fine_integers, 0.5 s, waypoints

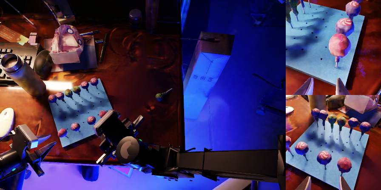R 378 -7 118, 86 27 -43, 30 -95 1, 34. L 451 159 52, 18 -87 -46, -97 -22 4, 28. Camera 158 -3 766, 36 -21 -91, -51 -86 0
37835,-735,11812,-25035,-3963,-15754,3436,45133,15916,5242,17576,-13731,10322,2813

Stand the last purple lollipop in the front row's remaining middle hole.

37805,-831,11729,-25056,-3906,-15725,3548,44974,15278,7027,16737,-13529,10829,3014
